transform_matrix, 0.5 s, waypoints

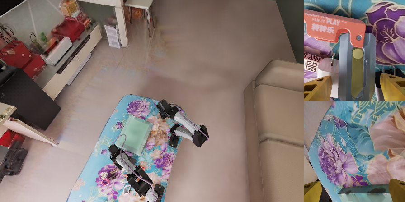R 187 -367 132, 46 -37 -80, -65 48 -59, 73. L 307 107 40, 0 0 -100, -30 -96 -1, 55. Camera 32 241 1269, 19 -50 -84, -94 -35 0
right matrix: -0.606 -0.648 0.462 0.187 -0.795 0.478 -0.372 -0.367 0.020 -0.593 -0.805 0.132; gripper: 0.073
left matrix: 0.955 -0.296 0.004 0.307 -0.296 -0.955 0.004 0.107 0.003 -0.005 -1.000 0.040; gripper: 0.055

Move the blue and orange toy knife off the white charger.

right gripper: 0.074
left matrix: 0.954 -0.300 -0.004 0.305 -0.300 -0.954 0.007 0.108 -0.006 -0.006 -1.000 0.038; gripper: 0.036
